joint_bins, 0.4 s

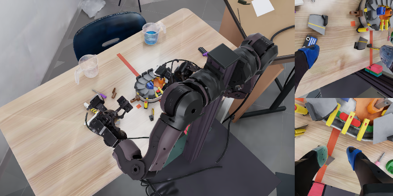R joints 5 5 -37 103 2 -20 -74, 231 -8 91, 31 12 -94, 38 -92 0, 29. L joints 15 -53 -12 96 -85 -13 61, 238 242 156, 41 -52 -75, -8 -84 54, 92. Camera -261 462 1105, 43 -31 -85, -59 -81 0

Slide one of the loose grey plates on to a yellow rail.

133 158 114 137 164 169 139 82 128 128 128 128 128 128 128 254
